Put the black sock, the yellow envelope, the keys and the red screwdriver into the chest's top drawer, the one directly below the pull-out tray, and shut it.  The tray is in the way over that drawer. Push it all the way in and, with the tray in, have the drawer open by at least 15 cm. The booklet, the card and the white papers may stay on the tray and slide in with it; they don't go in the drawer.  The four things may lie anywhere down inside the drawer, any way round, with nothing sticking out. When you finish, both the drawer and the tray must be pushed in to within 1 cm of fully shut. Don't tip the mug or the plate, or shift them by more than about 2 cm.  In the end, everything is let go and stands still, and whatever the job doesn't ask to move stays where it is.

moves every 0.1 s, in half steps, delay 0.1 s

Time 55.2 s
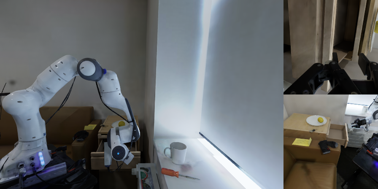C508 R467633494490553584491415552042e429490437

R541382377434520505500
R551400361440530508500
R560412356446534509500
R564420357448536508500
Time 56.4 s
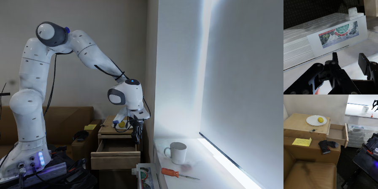C508 R500593438508597525523474594042e400462430

R675528407467506515500
R674538413469504517500
R670542417469504517500
R648542427473502518500
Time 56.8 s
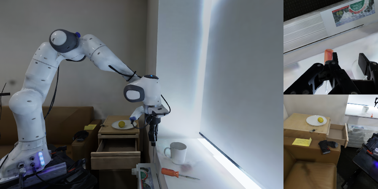C508 R524591424507599511527487596042e414472434

R628540438475502516500
R597536455479500515500
R572532467484500513500
R544530481488502512500
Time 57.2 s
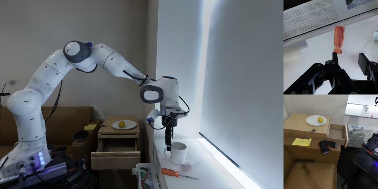C508 R539592417504600504527495596042e425483436

R526526488490502511500
R513526492490502509500
R507524493492502509500
R503524494492502509500
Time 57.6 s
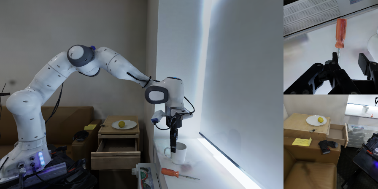C508 R542593416504600503527496596042e428487436

R503524494492502509500
R503524494492502509500
R503524494492502509500
R503524494492502509500
R503524494492502509500
R505522497494500509500
R506516499495500505500
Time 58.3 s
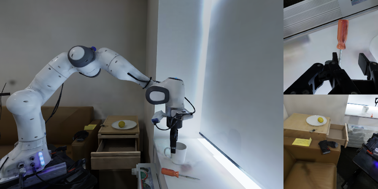C508 R542595415501600501528499596042e429489436

R506508501
R504502501
hold
R502496502
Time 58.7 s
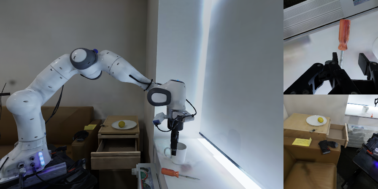C508 R542596415500600500528500596042e431491436

R500496502
hold
hold
hold
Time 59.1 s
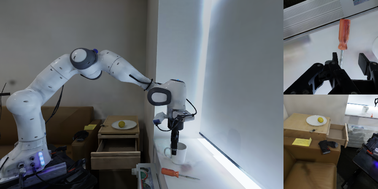C508 R543596415500600500528500596042e431491436

R497512504504500501512
R497524506506500499512
R494556509517500495511
R492584513528502490500
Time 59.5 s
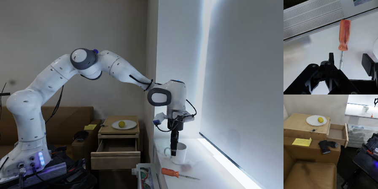C508 R542598415499600501528500596055e431492436

R494602513535502487500
R492606509533500485500
R495588507527500486500
R499568508520498487500
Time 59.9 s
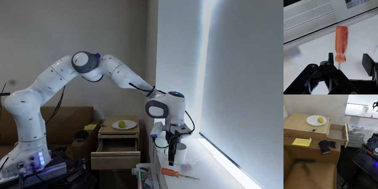C508 R540611417501599514530487594055e434495433

R502550511514498488500
R506540511510498489500
R507540509506498491500
R507542507506498491500
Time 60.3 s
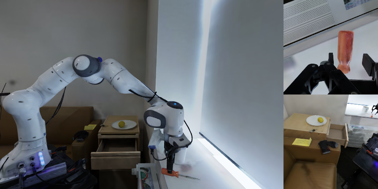C508 R539620417502598519530481594055e436499431

R510540504504500490500
R512536502504500490500
R512524500504500490500
R514512502504498490500
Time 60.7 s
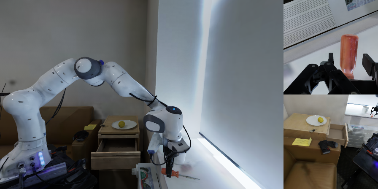C508 R538626417502598519530481593055e437501432

R516504503504498490500
R518500503506498491500e501496482
R516500503506498491500e501496482
R514500500504498490500
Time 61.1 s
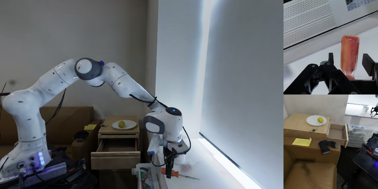C508 R539626418502598520530480593055e438502431

R512500498502498490500
R512500498501498492500
R510500500501498492500
R510500500501498492500
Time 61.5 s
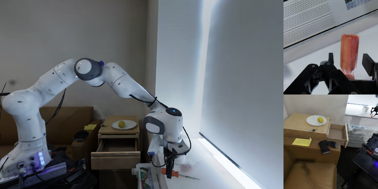C508 R539626418503598520530480593055e438502430

R510500500501498492500
R510500500501498492500
R510500500501498492500
R510500500501498492500
R506500499501498494500
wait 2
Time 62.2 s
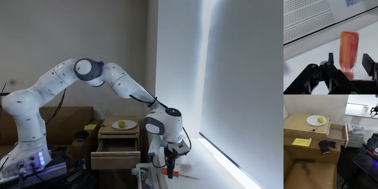C508 R541627418505598520529479593055e438502430

hold
R496498501
R496498501
R496498501
R494498501
R494498501
R494498499
R494498499502500500460
R494498499502500500460
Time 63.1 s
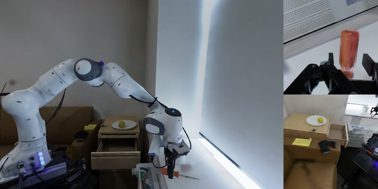C508 R541627418506598520529479593053e438502430

R494498501502500500460
R496498501502500500460
R495484503500500500469
R495470503500500500471
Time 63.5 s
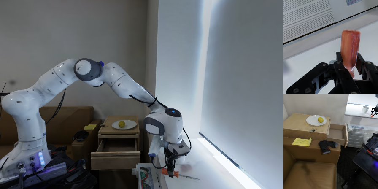C508 R541627417506598521529479593029e438501429

R489442502500500500472
R486418502500500500471
R467378501
R447350501
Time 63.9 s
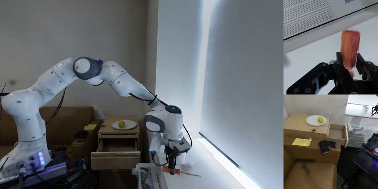C508 R543620417508598520527478594029e435497429

R422342518501496506490
R401344536499492508490
R376382573497480508490
R357420604493470507490
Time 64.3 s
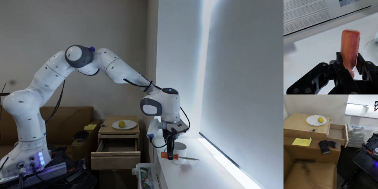C508 R537599420508598519521480596029e426484431

R345458630491462507490
R341480638487456504490
R344490636486452500490
R348490633486450498490
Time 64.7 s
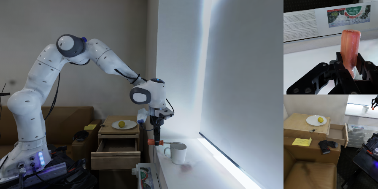C508 R518595441502599514500486599029e413472437

R351488629488448498490
R355484628488448498490
R357484626488450498490
R362486625488452498490
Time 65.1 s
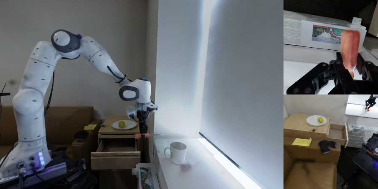C508 R499596463499600507471493596029e402466441

R369496628490454496490
R377506630490456496490
R391526632492460497490
R405544632492464499490
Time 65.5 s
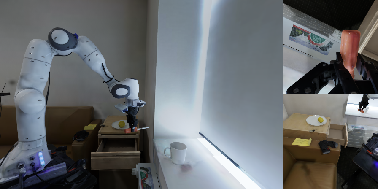C508 R483596483499600502449498586029e395463443

R425564634494470499490
R444584633496474499490
R460600633496476497490
R471610637496478499490
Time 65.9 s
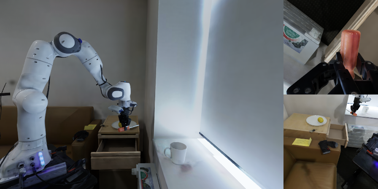C508 R468606507500600501432499573029e395467453

R479618638496478499490
R483622641496480499490
R493632616498486500490
R501640591498490500490
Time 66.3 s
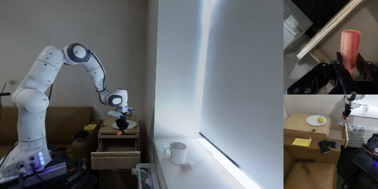C508 R461622527499600500422499563029e400478466

R511650555
R517654531
R519656517
R518656515
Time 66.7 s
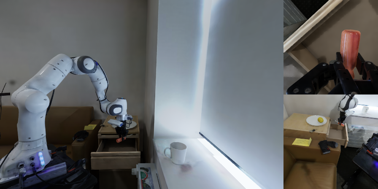C508 R460643533500600499420500560029e406493476

R518648515
R518640515
R518616515
R518596513
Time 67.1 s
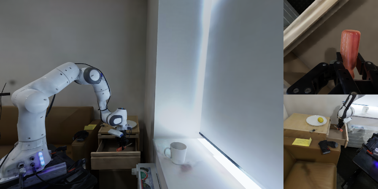C508 R460663533500600499420500560029e410508482

R518574513
R516560511
R515548509
R513542506
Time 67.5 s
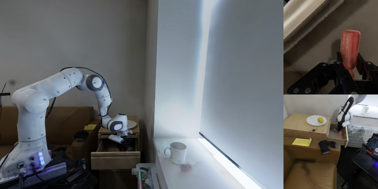C508 R461673534500600499420500560029e412517484

R512530504
R512520504
R510512502
R510508502
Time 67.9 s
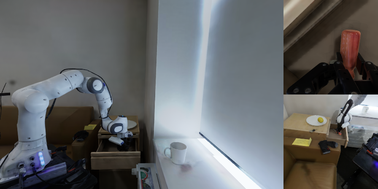C508 R461676535500600499420500560029e412520485

R508506499
R508508499
R507508497
R507508497
R507508497
R506508499
R506506499
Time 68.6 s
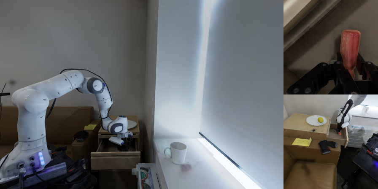C508 R461676535500600499421500561029e413521485

R506506499
R507506497
R505504497
R505504497
R504504499
R504504499
R504504499
R504504499
R505504497
R505504497
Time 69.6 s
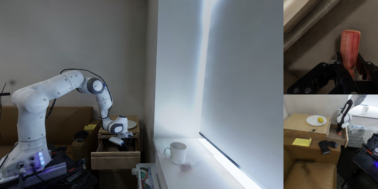C508 R462676535500600500421500562029e413521485

R505504497
R505502497
R505502497
R505500497
R505500497
R503500496
R503500496
R503500496
R503500496
R503500496498500500520
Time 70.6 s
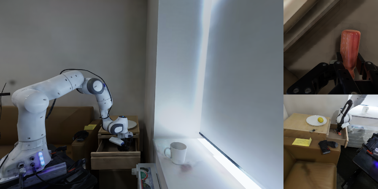C508 R462676535500600500421500562029e413521485

R503502496498500498520
R503488496498500498520
R503474496498500498512
R503436496
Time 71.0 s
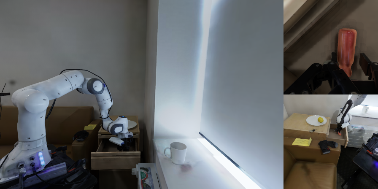C508 R462676536500600500422500562049e412520484

R501398496
R495356491
R487328482
R478310474493500505500
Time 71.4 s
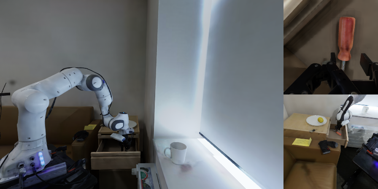C508 R465666539502600502422500562049e411514483

R471304467493500505500
R455310468493502505500
R438320469493504505500
R398350479491512505500
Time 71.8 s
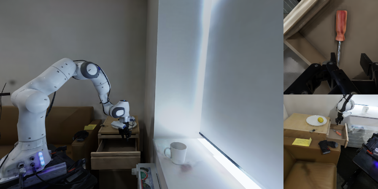C508 R465637540502600503421500562049e404493478

R368376490491520505500
R333414503491528505500
R316442508493532505500
R312462511493536503500
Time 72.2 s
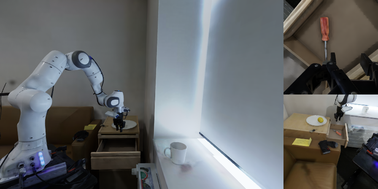C508 R446622546501600502428499569049e392481475

R314468510493538503500
R321470513494538501500
R327468516496538499500
R332468521496538499500
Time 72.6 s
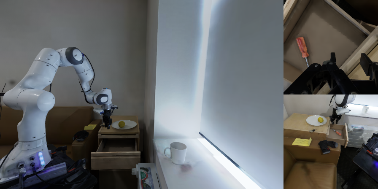C508 R418619553500600501440499580049e379476475

R335468527494540499500
R347472544492540499500
R355478557490540498500
R375484583487540496500
